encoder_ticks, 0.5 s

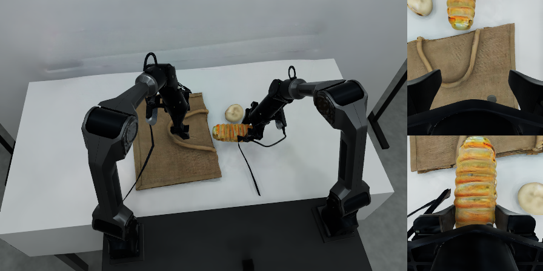R joints 13 118 -67 34 41 88, 335 -105 86, 2 40 -92, 100 -9 -2, 58. L joints -26 107 -80 -13 63 -104, 322 103 192, -1 -25 -97, -100 9 -2, 100. Camera -314 111 1070, 55 -6 -83, -10 -99 0
2197,3393,1286,2439,2512,3048,58,1756,3271,1140,1901,2761,862,100

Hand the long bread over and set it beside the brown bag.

2314,3361,1239,2447,2514,3169,30,1756,3271,1140,1901,2761,862,100
